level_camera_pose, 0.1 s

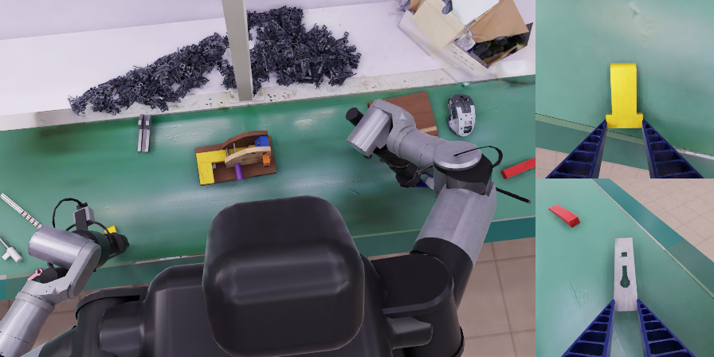R 433 1124 219, 72 61 -33, -41 0 -91, 30. L -401 1137 36, -3 100 8, 91 -1 41, 44. Camera 1159, 0 98 20, 100 0 0
R608781305572561467459500409030 L400784259497600508591499541044

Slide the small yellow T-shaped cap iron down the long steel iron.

R608781305572561467459500409000 L400784259497600508591499541000
